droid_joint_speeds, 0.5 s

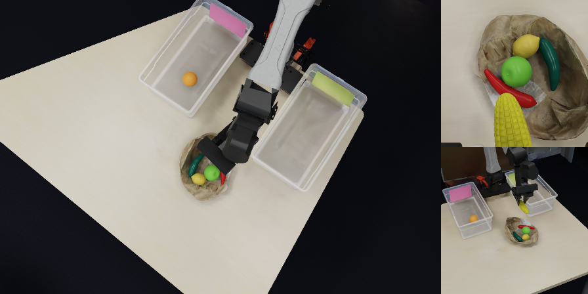R joints 16 78 55 -46 9 21, 256 62 129, 38 -5 -92, -12 -99 0, 26. Camera 421 134 1092, -13 -10 -99, -61 79 0

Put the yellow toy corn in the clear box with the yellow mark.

[0.61, -0.14, 0.01, -0.19, 0.18, 0.50, 0.80]
